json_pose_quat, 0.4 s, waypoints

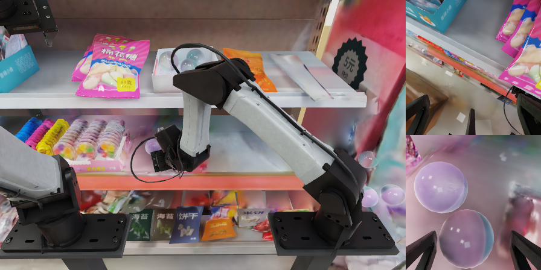R 393 110 26, 75 30 -58, 38 -92 1, 82. L 215 338 465, 53 30 -79, 50 -87 0, 98. Camera -249 2 598, 80 -2 -60, -1 -100 1
{"right": {"position": [0.393, 0.110, 0.026], "rotation": [0.083, -0.873, -0.176, -0.448], "gripper": 0.082}, "left": {"position": [0.215, 0.338, 0.465], "rotation": [0.082, -0.914, -0.244, -0.313], "gripper": 0.098}}

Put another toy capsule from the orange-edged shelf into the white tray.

{"right": {"position": [0.400, 0.117, 0.029], "rotation": [0.089, -0.869, -0.179, -0.453], "gripper": 0.065}}
